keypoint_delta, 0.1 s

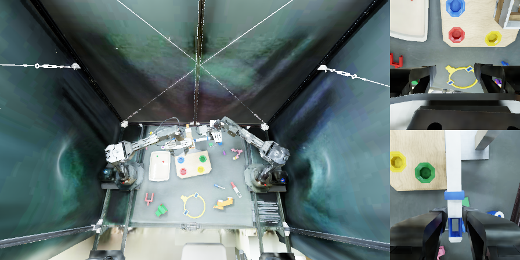R 130 1016 441, -26 97 -4, -16 0 99, 16. L -69 966 302, 4 97 -25, 98 1 20, 53. Camera 1240, 2 90 44, 100 -2 0

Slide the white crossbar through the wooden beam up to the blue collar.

R495500499496501515501501484 L500500500504500501495500499
